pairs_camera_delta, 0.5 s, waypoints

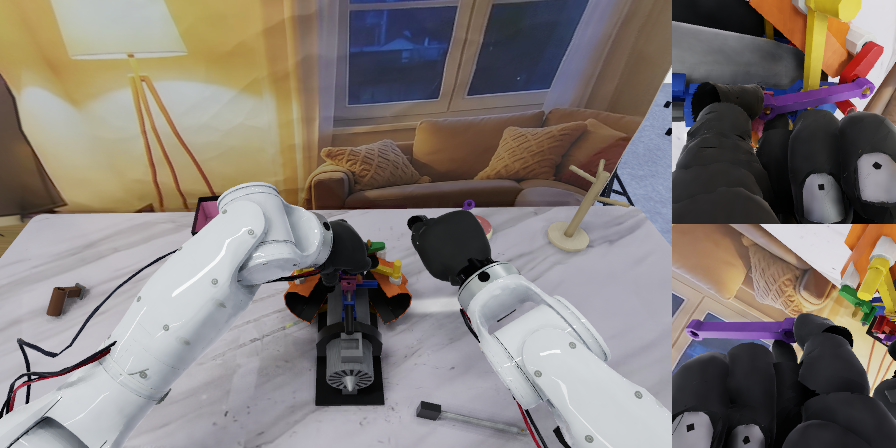R 152 28 615, -4 15 99, 0 99 -15, 12, tips -50 -118 188, -39 -137 194, -50 -116 104, -25 -109 113, -14 -106 108. L 11 89 665, 3 72 70, 61 -57 56, 12, tips -14 125 205, -5 134 201, -23 116 122, -2 109 119, 11 106 111. Camera 703, -2 -71 -70

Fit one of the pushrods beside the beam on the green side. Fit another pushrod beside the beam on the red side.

R: position x=+0 y=+0 z=+0 rotation rx=-0.1 ry=+0.0 rz=+0.0 grip=-12 thumb thumb_x=+0 thumb_y=+0 thumb_z=+0 index index_x=+0 index_y=+0 index_z=+0 ring ring_x=+0 ring_y=+0 ring_z=+0 | L: position x=+0 y=+4 z=+2 rotation rx=-0.1 ry=+0.0 rz=+0.1 grip=+14 thumb thumb_x=-4 thumb_y=-4 thumb_z=+2 index index_x=-2 index_y=+6 index_z=+5
